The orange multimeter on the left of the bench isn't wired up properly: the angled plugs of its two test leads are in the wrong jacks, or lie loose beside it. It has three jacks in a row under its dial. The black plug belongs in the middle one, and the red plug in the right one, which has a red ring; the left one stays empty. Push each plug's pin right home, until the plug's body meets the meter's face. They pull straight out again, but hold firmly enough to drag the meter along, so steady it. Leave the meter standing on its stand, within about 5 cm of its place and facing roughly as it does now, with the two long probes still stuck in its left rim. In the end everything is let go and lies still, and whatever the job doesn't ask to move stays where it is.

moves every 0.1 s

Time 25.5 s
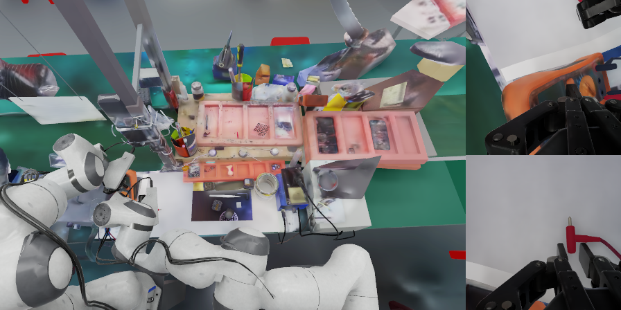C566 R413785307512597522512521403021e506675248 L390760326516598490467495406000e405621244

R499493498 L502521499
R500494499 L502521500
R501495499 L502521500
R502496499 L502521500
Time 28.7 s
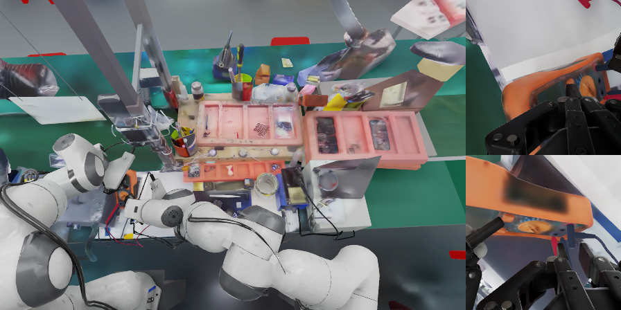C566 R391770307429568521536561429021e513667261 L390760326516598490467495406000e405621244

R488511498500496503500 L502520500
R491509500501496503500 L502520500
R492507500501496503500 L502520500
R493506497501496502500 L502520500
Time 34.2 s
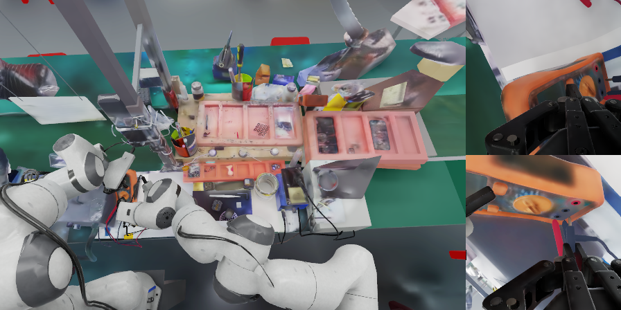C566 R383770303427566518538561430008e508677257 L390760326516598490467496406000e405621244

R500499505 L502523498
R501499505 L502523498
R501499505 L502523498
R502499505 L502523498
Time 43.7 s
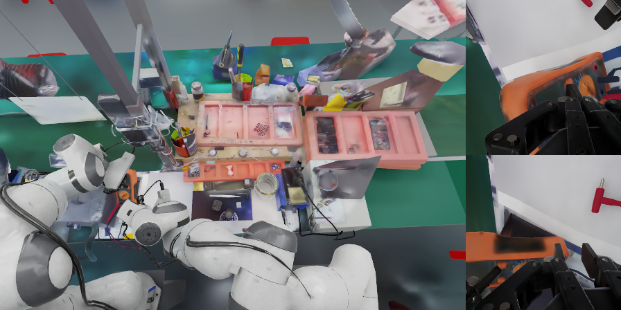C566 R407770307464585538516546413026e517654249 L390761327516598490467496406000e405621244

R517517487486513481500 L502523498
R510513488489508486500 L502522498
R504512491492506489500 L502522498
R502514495494504491500e488515492 L502522498
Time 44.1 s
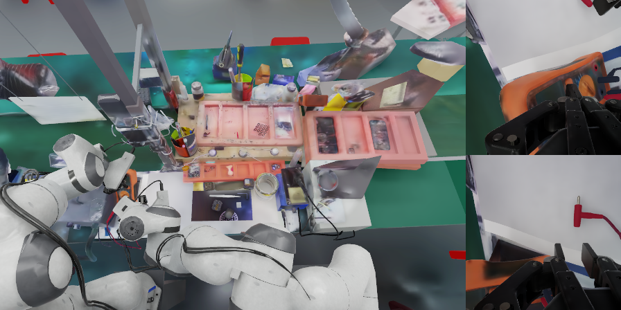C566 R410772306478592533511536407026e517654248 L390761327516598490467496406000e405621244

R501518497495504491500e485519490 L502522498
R500519497495504491500 L502522498
R499519497496504491500 L502522498
R498516497496503493500 L502522498
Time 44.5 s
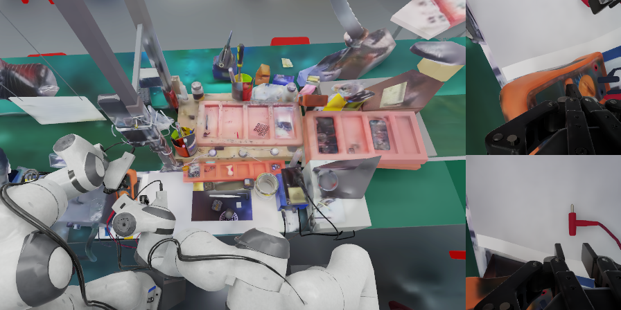C566 R412775306487595530506531405026e514657245 L390761327516598490467496406000e405621244

R498512498497501494500e488517492 L502522498
R498509498498500496500e491513491 L502522498
R498507497499498496500 L502521498
R498507495499498497500 L502521498
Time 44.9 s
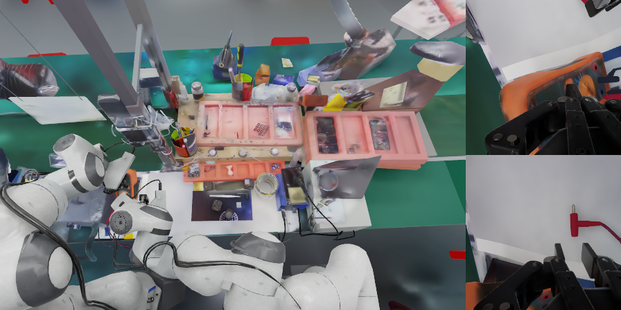C566 R411776306490595529505530405026e513660244 L390761327516598490467496406000e405621244

R500507495499498497500 L502521498
R500506497499498498500 L502521498
R500504499 L502521498
R500502500 L502521498
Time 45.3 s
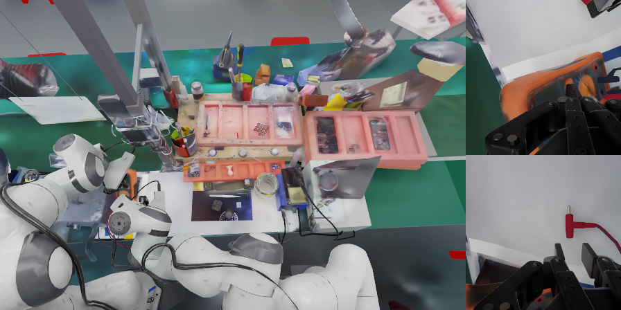C566 R411778305491595529507529405026e512661243 L390761327516598490467496406000e405621244

L502521498
L502521498
L502521498
L502521498
R502504500500501497500 L502520498
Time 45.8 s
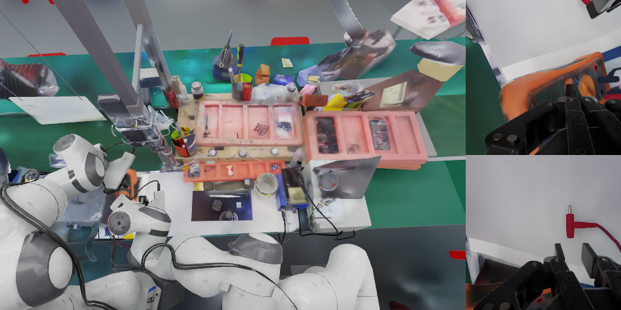C566 R411778305491595529507529405026e512662243 L390761327516598490467496406000e405621244

R503508501500502495500 L502520498
R501508502500501495500 L502520498
R499510504501501496500 L502520498
R498510504501501496500 L502520498
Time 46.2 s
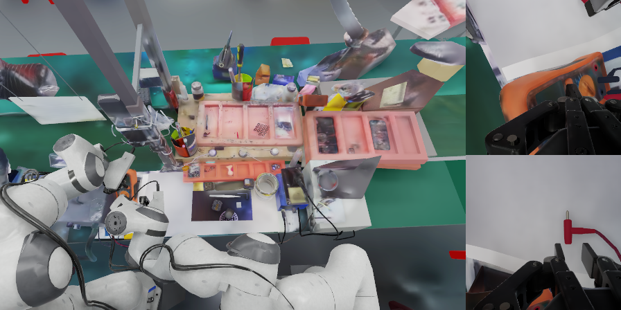C566 R412780305496596528508528404026e511664243 L390761327516598490467496406000e405621244

R499509505501501497500 L502520498
R499508505 L502520498
R499507505 L502520498
R500506505 L502520498
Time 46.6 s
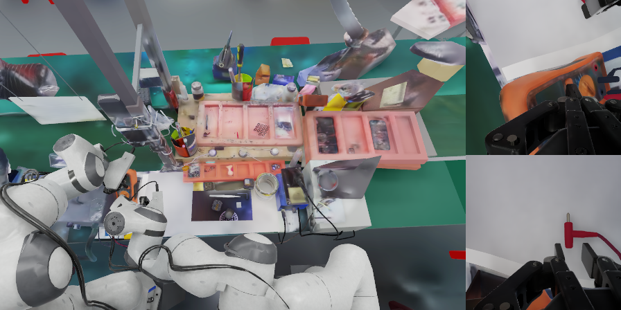C566 R412782306499596529509529405026e509666243 L390761327516598490467496406000e405621244

R501506505e495509492 L502520498
R501504504e496507492 L502519498
R500503503 L502519498
R499502501 L502519498
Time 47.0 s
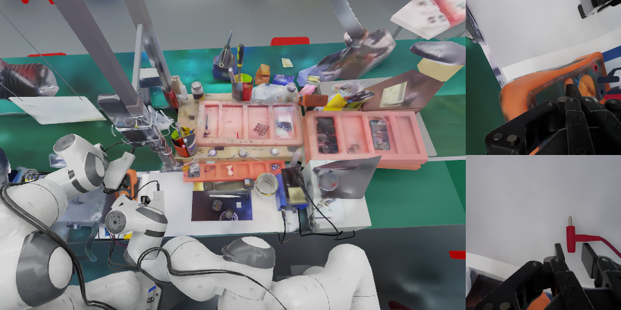C566 R413783306499596528508528404026e509667242 L390761327516598490467496406000e405621244

R499502501 L502519498
R500501503 L502519498
R500501503 L502519498
R500501503 L502519498
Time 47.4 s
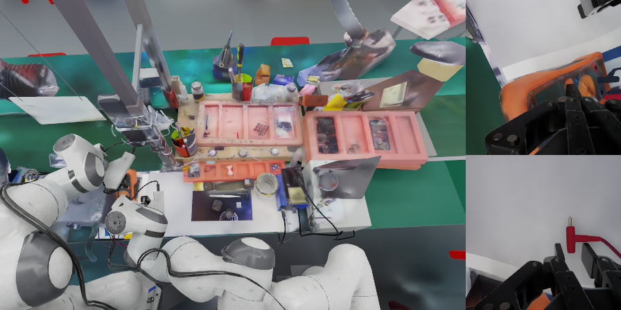C566 R413784307499596529508529405026e508668241 L390761327516598490467496406000e405621244

L502519498
L502519498
L502519498
L502519498
L502519498
L502518498
L502518498
L502518498
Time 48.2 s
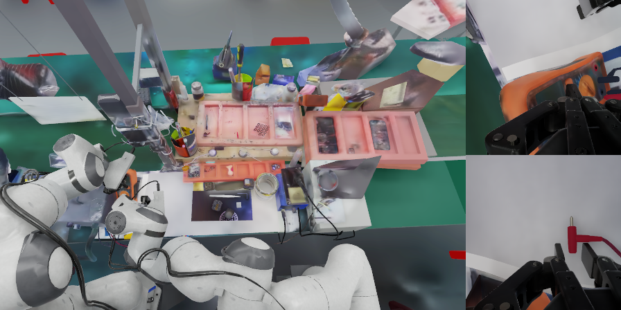C566 R413784307499596529508529405026e508668241 L390761327516598490467496406000e405621244

L502518498
L502518498
L502518498
R500500500500501500473 L502519498
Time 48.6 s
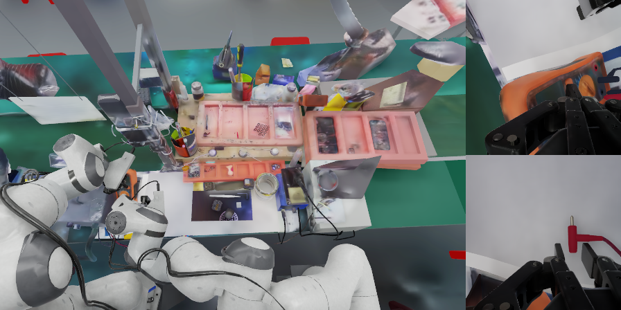C566 R413784307499596529508529405025e508668241 L390761327516598490467496406000e405621244

R500500500500501500473 L502519498
R500500500500500500475 L502519498
R500500500500500500485 L502519498
R500500500500500500492 L502519498
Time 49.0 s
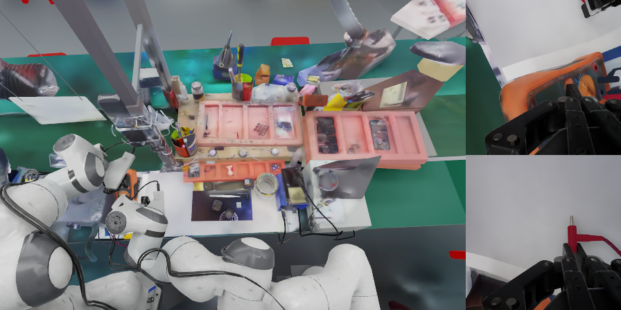C566 R413784307499596529508529405008e508668241 L390761327516598490467496406000e405621244

R500500500500500500492 L502519498
R500500500500500500492 L502519498
L502519498
L502519498
L502519498
L502519498
L502519498
L502519498
L502519498
L502519498
L502519498
L502519498
L502519498
L502519498
R500494499500500505492 L502519498
R500489498499500511492 L502519498
R502484497499501516492 L502519498
R507480493497501518492e516468489 L502519498
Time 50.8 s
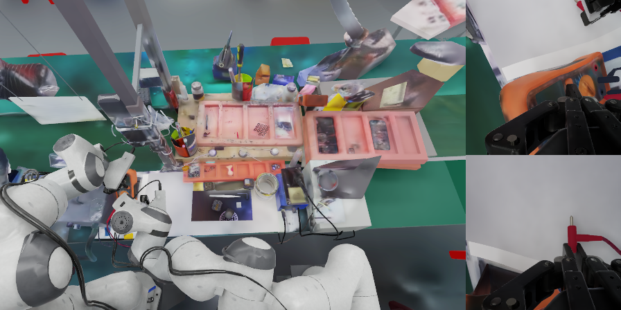C566 R409782309488595530504531405008e509666241 L390761327516598490467496406000e405621244

R507475488501495516492e516467482 L502519498
R505472486506489513492 L502519498
R503472484511485511492 L502519498
R501474483513483511492 L502519498
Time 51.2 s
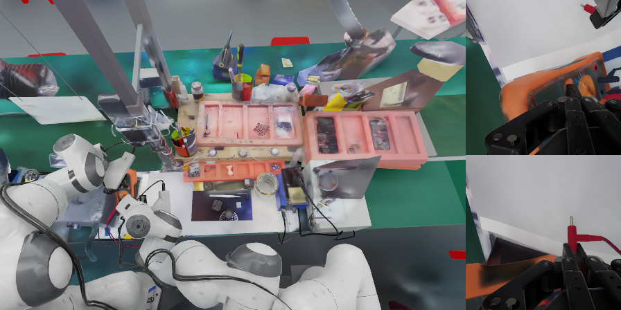C566 R406776307469589534508538408008e511661237 L390761327516598490467496406000e405621244

R501475485514483510492 L502519498
R501475487515483510492 L502519498
R499477489516482509492 L502519498
R497479490516482509492 L502519498
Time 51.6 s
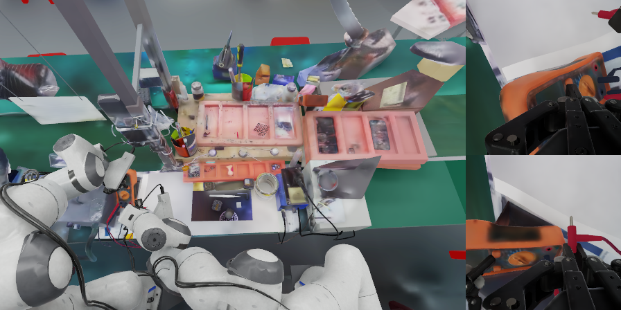C566 R403770304452578540517553417008e512660235 L390761327516598490467496406000e405621244

R493482491512481509492 L502519498
R488486493509480509492 L502519498
R481492495503478509492 L502519498
R477495499499477509492 L502519498
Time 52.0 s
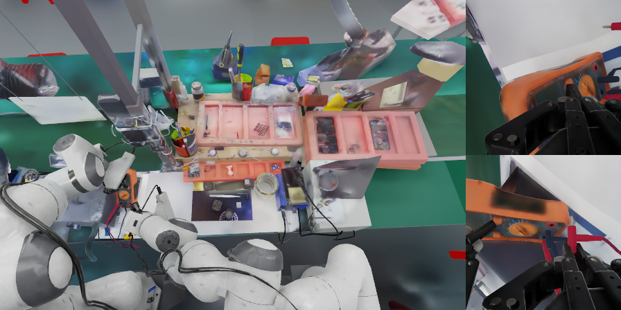C566 R398768302437569535527562426008e512660241 L390761327516598490467496406000e405621244

R481493502498483507492 L502519498
R479492504497485508492 L502519498
R477497500496487507492 L502519498
R475502495495487507492 L502519498
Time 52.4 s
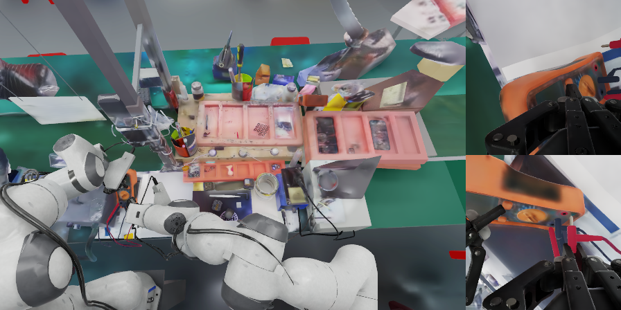C566 R394766304428566523535562430008e514662256 L390761327516598490467496406000e405621244

R476505496495489506492 L502519498
R480507498496493505492 L502519498
R483508500497496504492 L502519498
R486507499498497503492 L502519498
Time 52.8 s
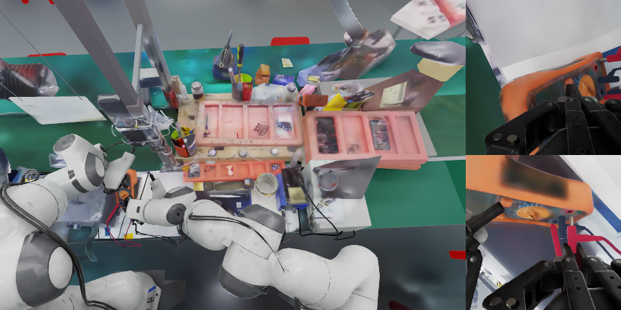C566 R390768305425564517537562431008e513668262 L390761327516598490467496406000e405621244

R488506498498498503492 L502519498
R491505500498498502492e491518498 L502519498
R493504501e491517496 L502519498
R495502501 L502519498
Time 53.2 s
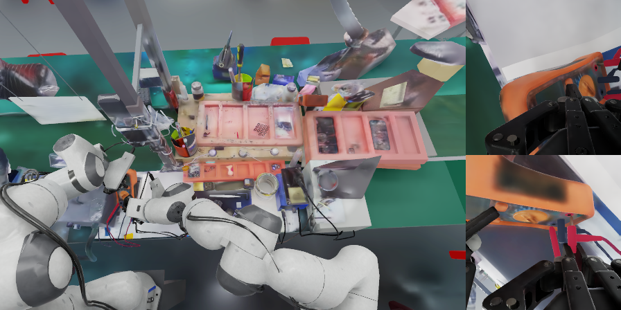C566 R389770306424563515537561431008e511672262 L390761327516598490467496406000e405621244

R494501499 L502519498
R494500496 L502519498
R495500495 L502519498
R497499496 L502519498
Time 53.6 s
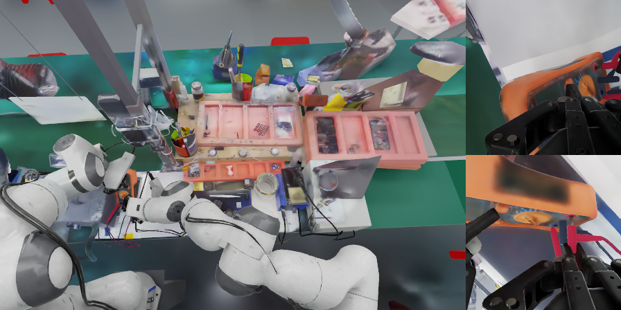C566 R388770306424563515537561431008e510674262 L390761327516598490467496406000e405621244

R497499497 L502519498
R498498497 L502519498
R498499498 L502519498
L502519498
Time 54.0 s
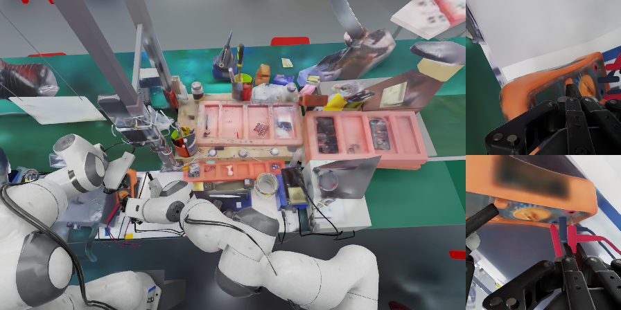C566 R387770305424563514538561431008e510674261 L390761327516598490467496406000e405621244

L502519498
L502519498
L502519498
L502519498
L502519498
R501499501 L502519498
R502499501 L502519498
R502499502e497502493 L502519498
R502499502e496503492 L502519498
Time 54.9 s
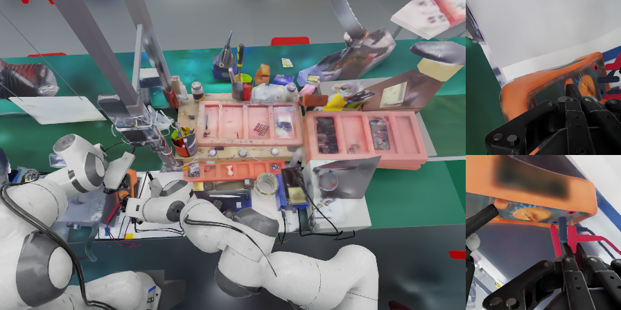C566 R388770305423563514538561430008e510675261 L390761327516598490467496406000e405621244

L502519498
R499501500 L502519498
R499502500 L502518498
R500502501 L502518498
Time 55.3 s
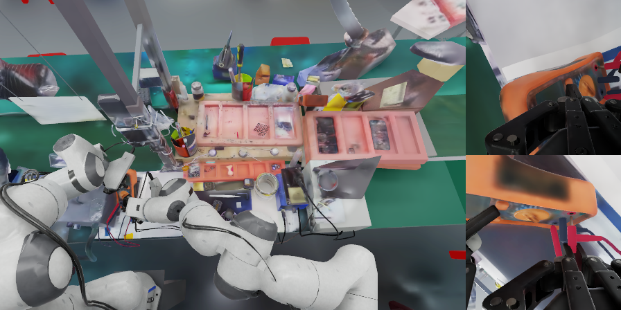C566 R388770305424563514538561431008e509675259 L390761327516598490467496406000e405621244

R500502502 L502519498
R500501502 L502519498
Re497503496 L502519498
R500500501e497503496 L502519498
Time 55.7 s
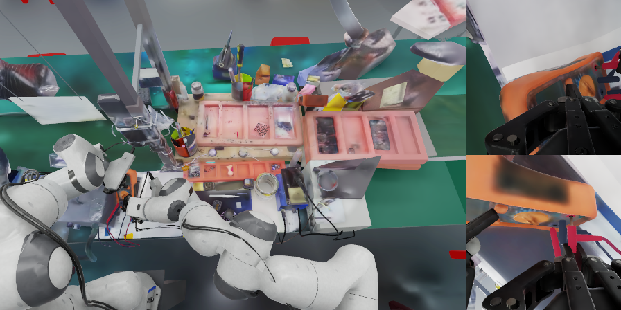C566 R388770306424563514538561430008e509676259 L390761327516598490467496406000e405621244

L502519498
R499501501 L502519498
L502519498
L502519498
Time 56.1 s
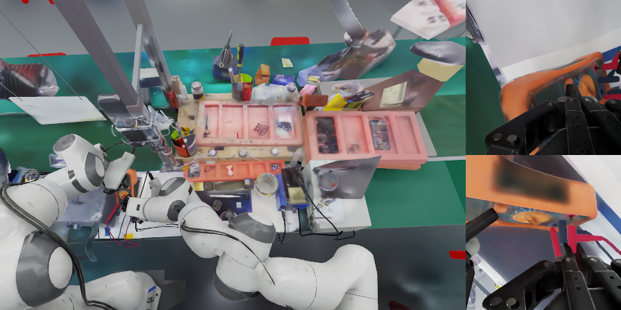C566 R388770306423563514538561431008e508677259 L390761327516598490467496406000e405621244

L502519498
L502519498
L502519498
L502519498
L502519498
L502519498
R502501500 L502519498
R503503501 L502519498
R504506504 L502519498
R504509507 L502519498
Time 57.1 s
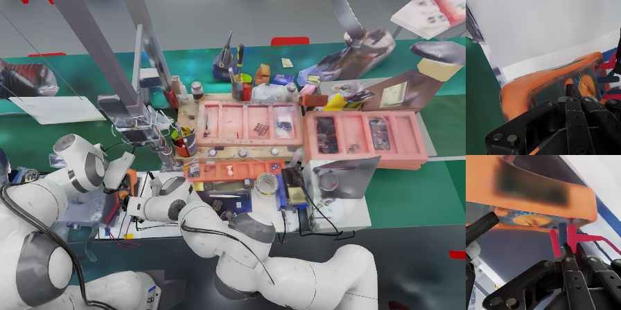C566 R388771306423563514538561431008e508678259 L390761327516598490467496406000e405621244

R505511509 L502519498
R505513512 L502519498
R506515515 L502519498
R507516517 L502519498
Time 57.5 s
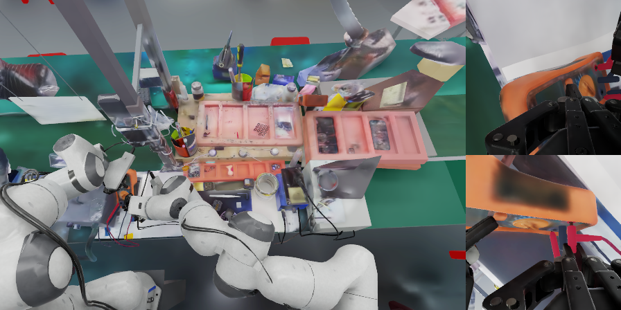C566 R388772307423562512538561431008e508679260 L390761327516598490467496406000e405621244

R507516517 L502520498
R507516517 L502520498
R507515516501503499492 L502520498
R508516517501503498492 L502521498
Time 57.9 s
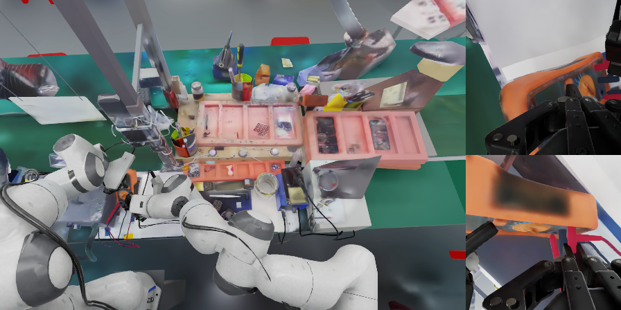C566 R388772308422562511538561431008e508681261 L390761327516598490467496406000e405621244

R508516518501503498492 L502521498
R508517518501503498492 L502521498
R508517518501503498492 L502521498
R508518519501503498492 L502522498
R508518519501503498492 L502522498
R509518519501503498492 L502522498
R500500500500500500492 L502522498
L502522498
L502523498
L502523498
L502523497
L502524497
L502524497
L502524497
L502524497
L502524497
L502524497
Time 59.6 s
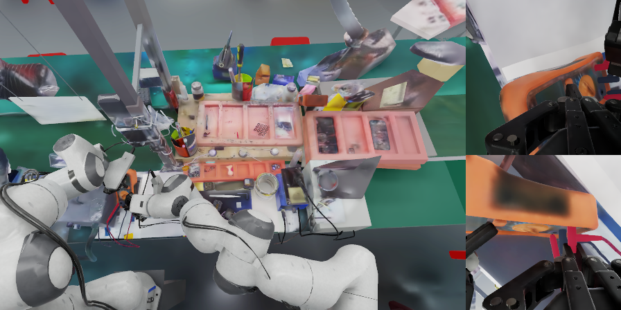C566 R388772308422561511538561431008e508681261 L390761327516598490467496406000e405621244

L502524497
R500500500501500500514 L502524497
R500500499501500500513 L502524497
R500499499501500499513 L502524497
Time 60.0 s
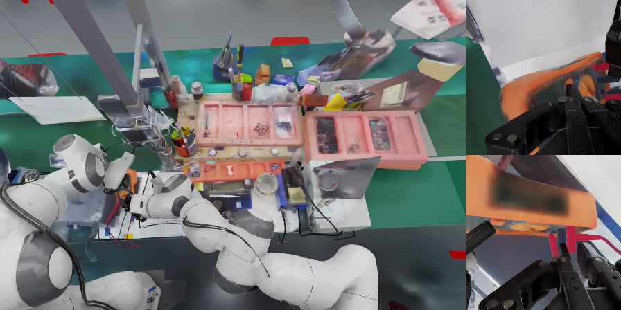C566 R388773307422561510538561431018e508681262 L390761327516598490467496406000e405621244

L502524497
R504493500 L502524497
R506488497502502498500 L502524497
R512481494504505497500 L502518496
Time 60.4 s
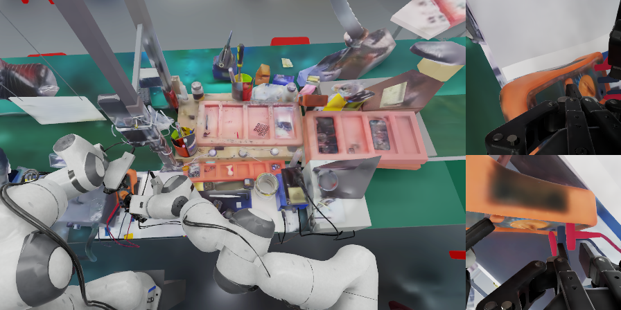C566 R388772306421561510538561431021e508679261 L390761327516598490467496406000e405621244

R518476491505507495500 L502512495
R528469487506510492500 L502502492
R536464485507513490500 L502492489
R544458485507514488500 L503481485
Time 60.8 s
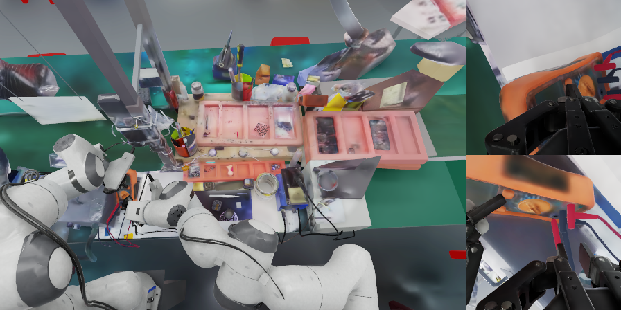C566 R391765303425564519538564433021e510669252 L391760326516598490467496406000e405621243

R550455484507514487500 L503470482
R544466489504511490500 L502472484
R536479494502508493500 L500480487
R528492499500505496500 L499490489
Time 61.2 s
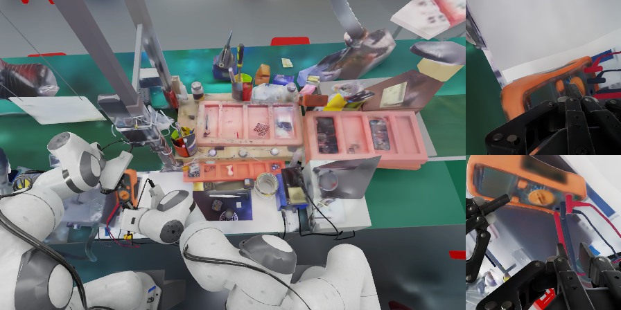C566 R398755299432568528537564433021e516655242 L391753324516598490467496406000e407620237

R522500503500504497500 L499497490
R516501504500503498500 L499500491
R511499503 L499501493
R507496501 L499500494
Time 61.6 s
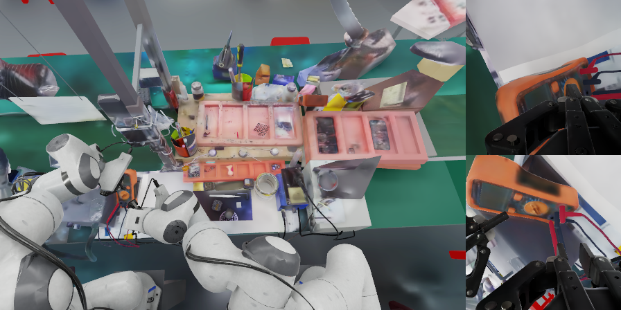C566 R402756300434569529537563432021e517653241 L391753322516598490467496406000e408620236

R504495500 L499499497
R502496500
hold
hold
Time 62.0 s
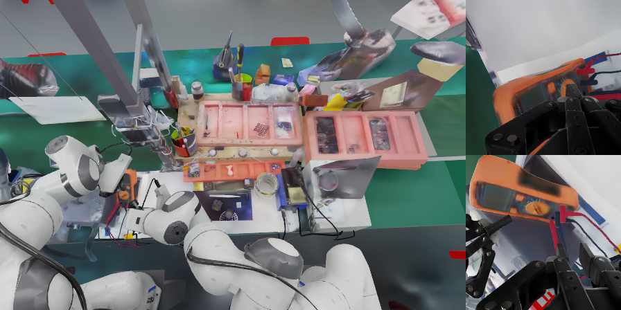C566 R403754300434569530536563432021e518652240 L391753321516598491467496406000e408620234

R499501501 L500501502
R498501501 L499501502
R498501501 L499502502
R498501501 L499501501
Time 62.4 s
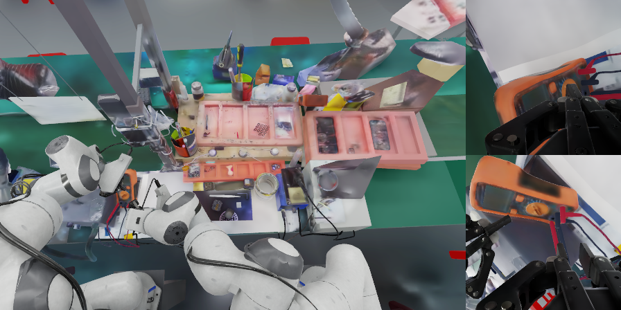C566 R403755300435569530536563432021e518652240 L391753322516598491467497406000e408620234

R498501501 L499501501
R498501501
R498501501
R498501501
R498501501
R498501501
R498501501
R498501501
R498501501
R498501500
R498501500
hold
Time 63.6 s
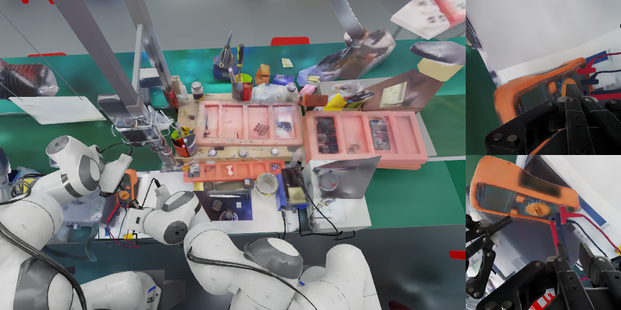C566 R403755300435569530536564432021e518652240 L391753322515598491467496406000e408620234

hold
hold
hold
hold
L500500501500500500528
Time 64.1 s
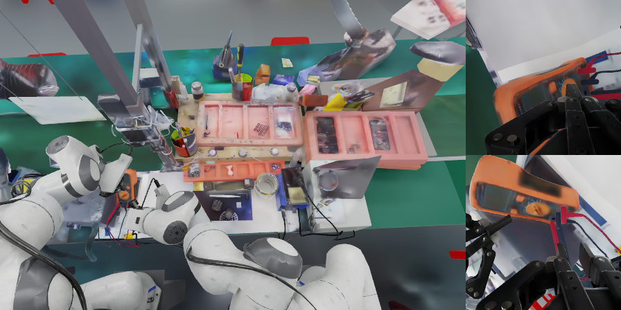C566 R403755300434569530536564432021e517652240 L391753322515598491467496406001e408620234

L500500501500500500528
L500500500500500500526
L500500500500500500516
L500500500500500500507
